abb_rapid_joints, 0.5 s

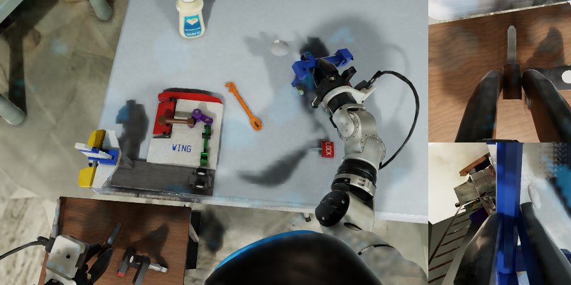R joints -48 -15 -62 38 89 36 -19, 421 -303 65, 97 -8 -23, -19 35 -92, 19. L joints -51 99 -100 -9 -75 -23 -21, 203 218 18, 45 -54 -71, -66 -74 15, 16. Camera 111 33 661, 33 -11 -94, -32 -95 0
T_ROB_R: MoveAbsJ [-47.9,-15.2,-62.2,37.7,88.5,36.3,-18.7], vmax, fine, tool0;
T_ROB_R: g_MoveTo 18.6;
T_ROB_L: MoveAbsJ [-50.7,99.4,-99.6,-9.1,-74.5,-22.8,-20.7], vmax, fine, tool0;
T_ROB_L: g_MoveTo 15.6;

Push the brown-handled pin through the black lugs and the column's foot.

T_ROB_R: g_MoveTo 0.0;
T_ROB_L: MoveAbsJ [-40.1,99.8,-71.1,-24.2,-85.4,-1.7,-20.2], vmax, fine, tool0;
T_ROB_L: g_MoveTo 0.0;
